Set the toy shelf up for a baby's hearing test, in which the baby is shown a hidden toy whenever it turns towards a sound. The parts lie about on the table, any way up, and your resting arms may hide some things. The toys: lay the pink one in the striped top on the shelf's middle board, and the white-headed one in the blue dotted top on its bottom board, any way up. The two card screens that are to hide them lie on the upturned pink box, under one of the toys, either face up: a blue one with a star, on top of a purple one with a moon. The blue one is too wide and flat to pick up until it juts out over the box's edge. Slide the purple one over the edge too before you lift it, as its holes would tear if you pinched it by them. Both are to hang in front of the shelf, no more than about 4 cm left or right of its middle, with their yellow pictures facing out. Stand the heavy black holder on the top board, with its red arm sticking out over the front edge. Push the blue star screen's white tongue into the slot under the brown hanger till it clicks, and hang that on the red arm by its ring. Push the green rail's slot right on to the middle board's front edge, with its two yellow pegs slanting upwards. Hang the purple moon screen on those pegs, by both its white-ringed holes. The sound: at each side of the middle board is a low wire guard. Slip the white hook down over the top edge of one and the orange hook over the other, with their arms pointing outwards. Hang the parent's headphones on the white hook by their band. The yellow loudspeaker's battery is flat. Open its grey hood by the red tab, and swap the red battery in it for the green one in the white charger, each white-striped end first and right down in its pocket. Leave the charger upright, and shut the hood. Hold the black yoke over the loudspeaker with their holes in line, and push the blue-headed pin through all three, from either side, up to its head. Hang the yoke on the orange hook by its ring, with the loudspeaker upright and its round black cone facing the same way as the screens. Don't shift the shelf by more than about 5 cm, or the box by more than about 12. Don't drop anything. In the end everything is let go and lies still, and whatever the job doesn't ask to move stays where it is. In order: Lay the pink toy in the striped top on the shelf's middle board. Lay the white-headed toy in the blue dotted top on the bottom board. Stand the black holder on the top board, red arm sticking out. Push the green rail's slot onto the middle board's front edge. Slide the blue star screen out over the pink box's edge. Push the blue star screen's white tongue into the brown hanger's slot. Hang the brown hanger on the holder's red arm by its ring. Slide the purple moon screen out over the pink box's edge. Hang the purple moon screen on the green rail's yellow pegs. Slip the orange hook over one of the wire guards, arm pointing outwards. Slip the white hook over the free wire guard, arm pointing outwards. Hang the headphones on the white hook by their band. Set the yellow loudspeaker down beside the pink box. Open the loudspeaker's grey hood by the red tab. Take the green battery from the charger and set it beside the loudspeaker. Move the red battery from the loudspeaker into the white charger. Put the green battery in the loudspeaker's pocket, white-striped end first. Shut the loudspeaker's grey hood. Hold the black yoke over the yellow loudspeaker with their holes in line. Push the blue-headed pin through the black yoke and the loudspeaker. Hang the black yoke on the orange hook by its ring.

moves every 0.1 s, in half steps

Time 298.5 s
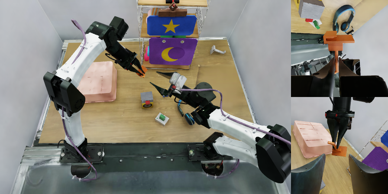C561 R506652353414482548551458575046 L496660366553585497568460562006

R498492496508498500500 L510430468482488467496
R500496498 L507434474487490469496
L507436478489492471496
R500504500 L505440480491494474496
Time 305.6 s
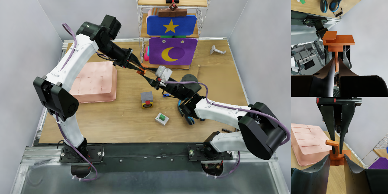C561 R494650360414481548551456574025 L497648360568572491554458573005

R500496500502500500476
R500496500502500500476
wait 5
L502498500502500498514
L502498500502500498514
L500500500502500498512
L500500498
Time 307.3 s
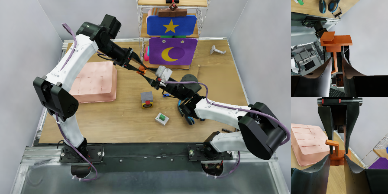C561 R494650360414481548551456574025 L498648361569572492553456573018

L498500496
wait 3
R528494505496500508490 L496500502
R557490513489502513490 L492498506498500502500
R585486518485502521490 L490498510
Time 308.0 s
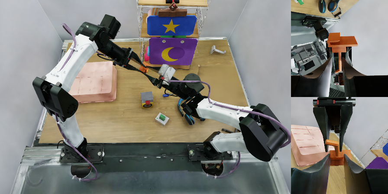C561 R497649361414480547551457574025 L497648361570572493553456573018

R570496511483502519490 L490500508
R565502513479498521490 L488496509
R555512513471494519490 L488494507
R565518521467494520490 L488494507
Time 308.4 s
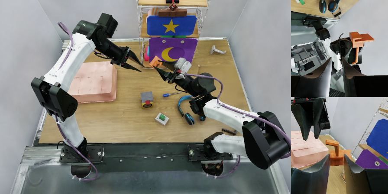C561 R511644366420473554560467573025 L495646361569572494552456573018

R577512528465496524490 L484492509
R573510522465492526490 L482494509
R571510521465492526490 L480492509496504502500
R571508523463492528490 L476490509494504502500
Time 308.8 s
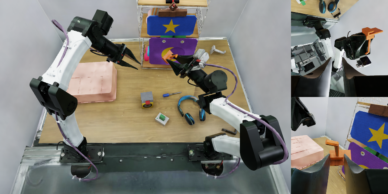C561 R525641372426469559566482573025 L491643362569572495552455573018

R569506525460492530490 L474488507494504500500
R565506527462492530490 L474486505494504500500
R565498531462492532490 L482494499494504500500
R564486535464492534490 L494500498494506500500
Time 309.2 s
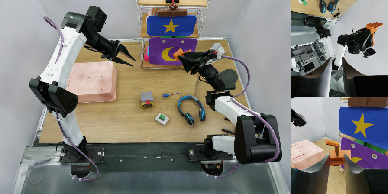C561 R537641377431468565568501573025 L487641363569572496552455572018

R558478533468494533490 L502506498492506500500
R560476535466494532490 L504508500492504500500
R562478537464494534490 L506506502494504500500
R556484537466496532490 L506508504494502500500
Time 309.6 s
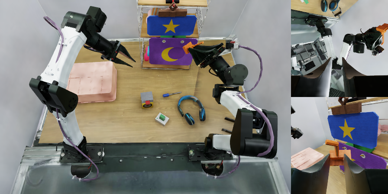C561 R548635382436466569568518572025 L487641363569572494553456573018

R560484543464496534490 L506506504
R560486547460498538490 L504504502
R552488543464498532490
R558488549460500536490 L500496498
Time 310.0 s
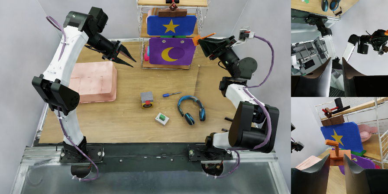C561 R557629386441464573565533568025 L487642363569572492553458573018

R559494553456500540490
R552502551458500536490
R555502555456502540490
R557502559452502544490
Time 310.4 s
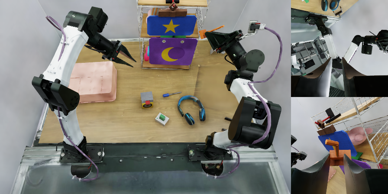C561 R563624392446466577560549563025 L487641363569572492553458573018

R567494567450504550490
R573492572447508552490
R569498571445508555490
R565504573443508555490
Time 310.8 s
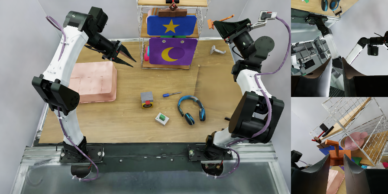C561 R571619398452469582552565555025 L487641363569572492553458573018

R561508571443510557490
R557512571443510557490
R549518568443512557490
R543520566443510555490
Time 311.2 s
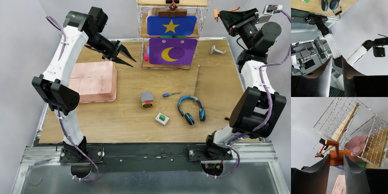C561 R578614407461477589536585538025 L487641363569572492553458573018

R539526564443512555490
R533530562443510555490
R525538559443510555490
R519542555445512555490
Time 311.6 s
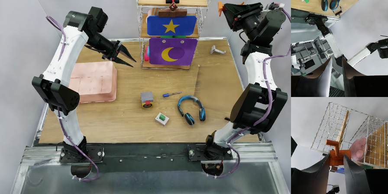C561 R582613415469487594518596519025 L487641363569572492553458573018

R501562554454510544490
R485574551462506534490
R482580549471504525490
R486574545477504519490
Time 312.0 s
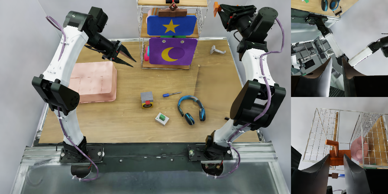C561 R580618420472495596506600507025 L487641363569572492553458573018

R492564536481504515490
R491556528485504511490
R489554521488504509490
R487554517490502508490
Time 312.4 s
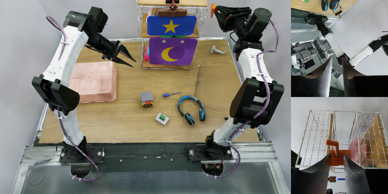C561 R579621423473497596503600504025 L487641363569572492553458573018

R487556517490502508490
R489552515492502506490
R489550515494502506490
R489548515494502506490
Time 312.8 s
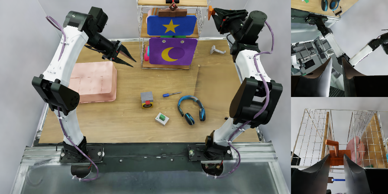C561 R577624423474498596503600503025 L487641363569572492553458573018

R491544516494502506490
R495538514492500506490
R497536514492500506490
R499538514492500506490
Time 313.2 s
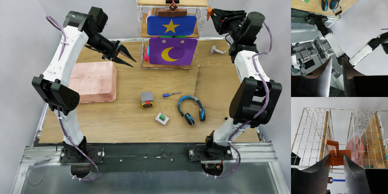C561 R576625423474497596503600504025 L487641363569572492553458573018

R499538512492500506490
R499538512492500506490
R500536510492500506490
R498524508492500504490
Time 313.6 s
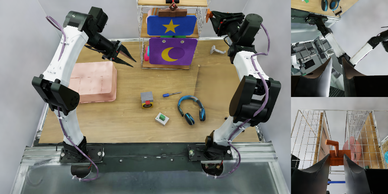C561 R576629425474499597501600501025 L487641363569572492553458573018

R498510504
hold
R500496498
R500496498
R500496498
R500496498
R500496498
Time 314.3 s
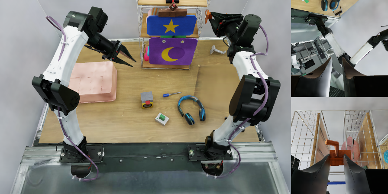C561 R576630425474500597501600500025 L487641363569572492553458573018

R500496498
R500494498
R500492498
R500492498
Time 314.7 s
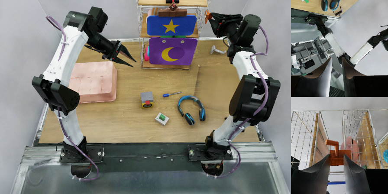C561 R576631425474501597500600499025 L487641363569572492553457573018

R500490498
R500490498
R500490498
R494488498
R486486497504500498490
R478486497
R474484495506500498490
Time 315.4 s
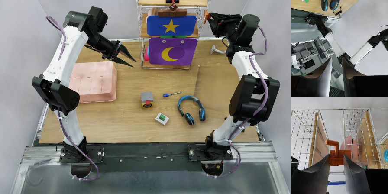C561 R575631426474502597500600498025 L487641363569572492553457573018

R474484493506500498490
R476482491506500496490
R484484491506500498490
R485486489506498498490
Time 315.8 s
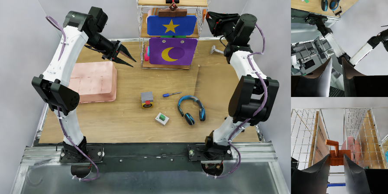C561 R573630426476501597501600499025 L487641363569572492553457573018

R485498489506498498490
R485508489506496498490
R485518489504496498490
R484526491504496498490
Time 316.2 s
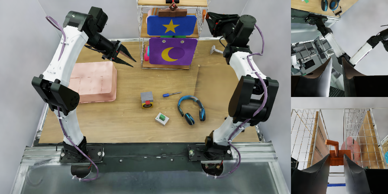C561 R573631426476500597501600500025 L487641363569572492553457573018

R486528491504496498490
R488528491504496498490
R490526492504494498490
R492526494504494498490
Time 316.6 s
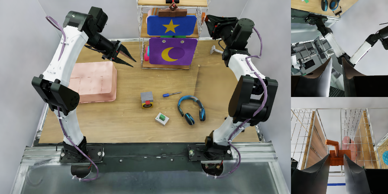C561 R573634425477500597501600500025 L487641363569572492553457573018

R492526494502494498490
R494532494502494498490
R494536494
R494534496
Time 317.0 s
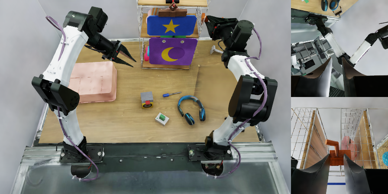C561 R573634425477498597501600502025 L487641363569572492553457573018

R494532496
R494528498
R494528498
R494528498498494498490
R494528498
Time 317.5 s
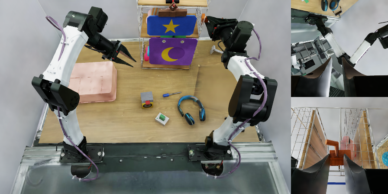C561 R573635425477497597501600503025 L487641363569572492553457573018

R494526498498494500490
R494524500496494500490
R496518500
R496512500
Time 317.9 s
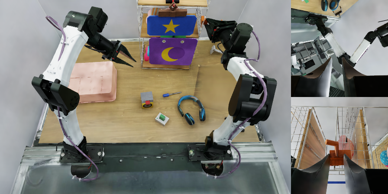C561 R573637425475498597501600502025 L487641363569572492553457573018

R496506500
R496504500
R496502500
R496502500
R496502500
R496502500
R496502500
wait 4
R498502500500500500540
R498502500500500500540
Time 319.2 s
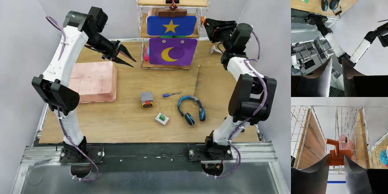C561 R572638424473499596501600502044 L487641363569572492553457573018

R498502500500500500537
R510500502
R518500505500508500500
R518500505500508500500
R518500505500508500500
R514498505500508500500
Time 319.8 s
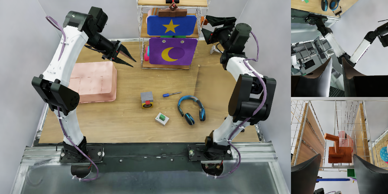C561 R570638424471499596501600501064 L487641363569572492553457573018

R510498502500506500500
R508500502
R504498500
hold
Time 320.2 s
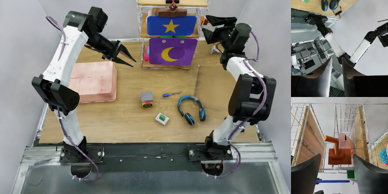C561 R571638424473499596501600501064 L487641363569572492553457573018

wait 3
R503478486504500498500
R505460474508500498500
R516464457506500498500
R525468439506500498500
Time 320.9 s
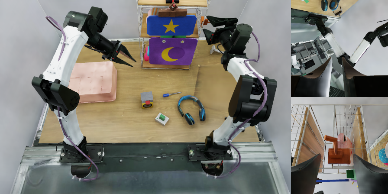C561 R572639424474500597501600500064 L487641363569572492553457573018

R529490431502498490500
R523514433499492484500
R512542459493488470500
R503564482490484461500
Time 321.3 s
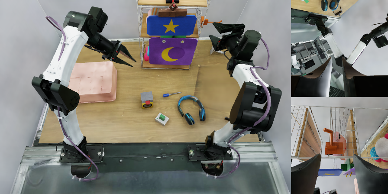C561 R579642415476504597509600498064 L487641363569572492553457573018

R502570498490482453469
R506576508490482449469
R521582521489484447477
R531572530491484445500
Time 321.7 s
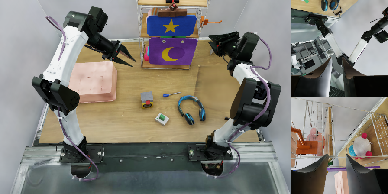C561 R580656417472518594531595491033 L487641363569572492553457573018

R538554538495484446500
R544548540497484446500
R533532532498486458500
R534536532496486460500
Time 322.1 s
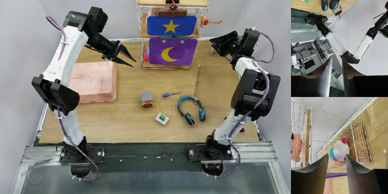C561 R586667422473530592552585488033 L487641363569572492553457573018

R538538536496486460500
R536526536498488464500
R542534538496490464500
R546540538496490462500
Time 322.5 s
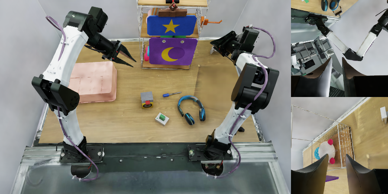C561 R590675427474538589566574488033 L487641363569572492553457573018

R544530538498492466500
R550536542496492462500
R552542543494492462500
R548530540496492464500
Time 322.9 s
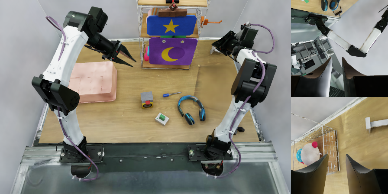C561 R596683433477545586578562489033 L487641363569572492553457573018

R546536540496492464500
R542536534496492466500
R540530536496492466500
R531518528497494474500
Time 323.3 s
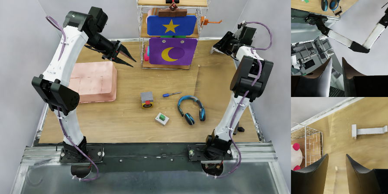C561 R602691438481552583587548490033 L487641363569572492553457573018

R525512521499496478500
R521506519501496480500
R519502523501496482500
R517502525501496484500
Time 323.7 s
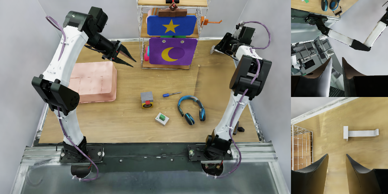C561 R605695439485555582591540490033 L487641363569572492553457573018

R515500523501496486500
R511500519501496488500
R509498518503496488500
R509498520502496490500
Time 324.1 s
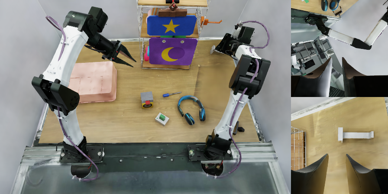C561 R607698440487557581593535491033 L487641363569572492553457573018

R507494520502496492500
R505488518504498494500
R501484514
R497482512
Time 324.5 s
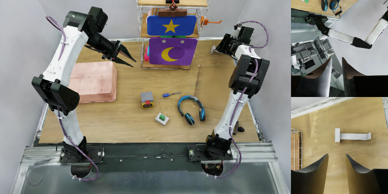C561 R608699441488558580594532491033 L487641363569572492553457573018

R497482512
R497480512
R499482512
R500484510
R500490506
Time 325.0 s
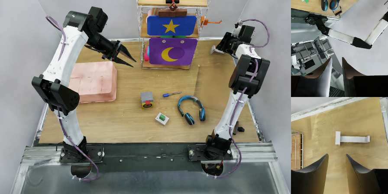C561 R608697442489557582595531491033 L487641363569572492553457573018

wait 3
R495514512500502502500
R491526522
R488540531498504502500
R484544533498506502500
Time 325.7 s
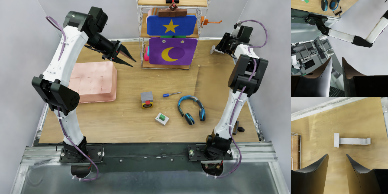C561 R608701445489558581595531491033 L487641363569572492553457573018

R487530529500506502500
R489518527502506502500
R497506528504506500500
R499502528506506500500
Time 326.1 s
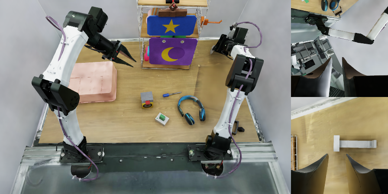C561 R606706447489559580594532490033 L487641363569572492553457573018

R497504522504504500500
R493508518
R493508518
R493508520
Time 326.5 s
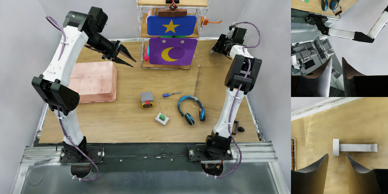C561 R607707449489559580594531490033 L487641363569572492553457573018

R493510520
R493508520
R493504514
R495500512
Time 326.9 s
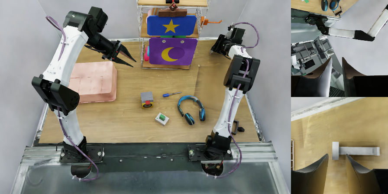C561 R606709451489559580594531490033 L487641363569572492553457573018

R496496508
R496494508
R496496508
R496496508
R496496508
R498496506
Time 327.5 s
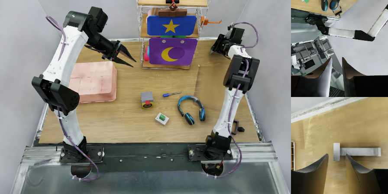C561 R606709452490558581594532489033 L487641363569572492553457573018

R500498504
hold
hold
hold
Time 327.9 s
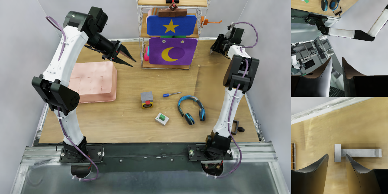C561 R605709452490558581594532489033 L487641363569572492553457573018

R500500500500500500467
R500500500500500500467
R502500498500500500479
R500500500500500500490
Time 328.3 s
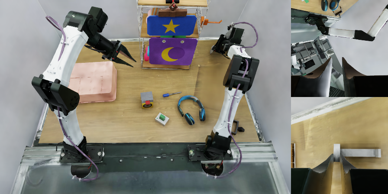C561 R605709452490558581594532489011 L487641363569572492553457573018

R500500500500500500490
R500500500500500500490
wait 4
R500470500502500500490 L494510500508502492500
R502440500504500498490 L488518499519502487500
R500412500506500498490 L484522499527502479500
R501394480502500500490 L478516509540502470509
